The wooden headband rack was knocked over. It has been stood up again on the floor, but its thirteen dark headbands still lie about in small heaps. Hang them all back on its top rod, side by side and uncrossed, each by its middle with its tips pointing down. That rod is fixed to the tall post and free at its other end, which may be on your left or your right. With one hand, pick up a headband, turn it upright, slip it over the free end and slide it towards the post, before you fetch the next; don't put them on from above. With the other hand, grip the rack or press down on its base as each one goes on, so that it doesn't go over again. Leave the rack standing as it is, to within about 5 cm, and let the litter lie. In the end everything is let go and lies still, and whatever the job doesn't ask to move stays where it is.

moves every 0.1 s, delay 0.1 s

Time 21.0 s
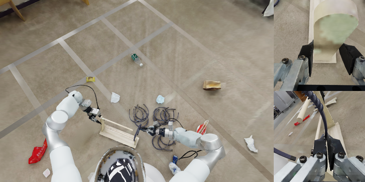C563 R509827335404521517526560576003e605733287 L440838352555576465463484408038e398721310

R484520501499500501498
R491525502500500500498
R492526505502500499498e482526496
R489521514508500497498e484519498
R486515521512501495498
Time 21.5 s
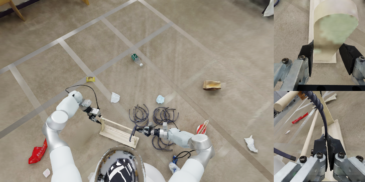C563 R502838337404521517526558577003e596742289 L440838352555576465463484408038e398721310

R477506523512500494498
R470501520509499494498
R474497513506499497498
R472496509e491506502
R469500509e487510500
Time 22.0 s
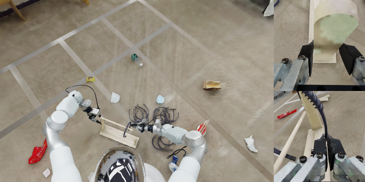C563 R491841346406527520531542585003e589744293 L440838352555576465463484408038e398721310

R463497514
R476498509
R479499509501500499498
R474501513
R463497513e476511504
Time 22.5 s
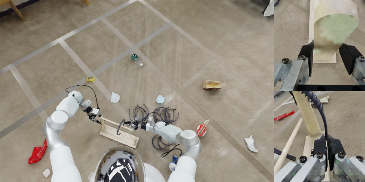C563 R478841352406528521531542585003e582748295 L440838352555576465463484408038e398721310

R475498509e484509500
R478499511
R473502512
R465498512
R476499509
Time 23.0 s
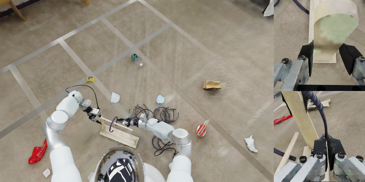C563 R463840357406527520531542586003e572752297 L440838352555576465463484408038e398721310

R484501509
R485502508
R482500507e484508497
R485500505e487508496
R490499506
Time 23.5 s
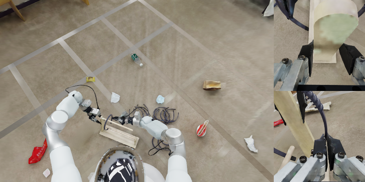C563 R454841361406528520531541586003e562754298 L440838352555576465463484408038e398721310

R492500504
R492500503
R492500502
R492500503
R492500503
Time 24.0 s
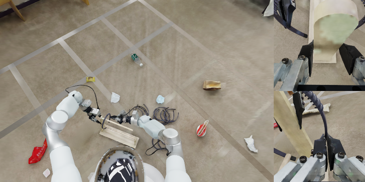C563 R450841363406527521531541586003e558755298 L440838352555576465463484408038e398721310

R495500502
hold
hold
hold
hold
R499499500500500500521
